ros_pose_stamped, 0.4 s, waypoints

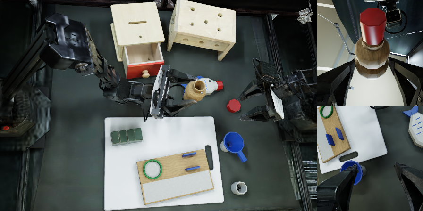R -12 -187 138, -11 65 -76, 92 -22 -31, 62. L 7 -19 218, -21 -82 54, 97 -26 -1, 52. Camera -252 200 863, 32 -18 -93, -6 -98 17
right_pose: {position: {x: -0.0123, y: -0.1873, z: 0.1376}, orientation: {x: -0.765, y: -0.542, z: -0.153, w: 0.314}}
right_gripper: {position: 0.0615}
left_pose: {position: {x: 0.0072, y: -0.0191, z: 0.2178}, orientation: {x: 0.380, y: 0.296, z: -0.697, w: 0.532}}
left_gripper: {position: 0.0518}

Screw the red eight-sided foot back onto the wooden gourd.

right_pose: {position: {x: 0.0223, y: -0.2142, z: 0.0866}, orientation: {x: -0.826, y: -0.557, z: -0.032, w: 0.086}}
right_gripper: {position: 0.0617}
left_pose: {position: {x: 0.0072, y: -0.0192, z: 0.2177}, orientation: {x: 0.380, y: 0.296, z: -0.696, w: 0.532}}
left_gripper: {position: 0.0395}
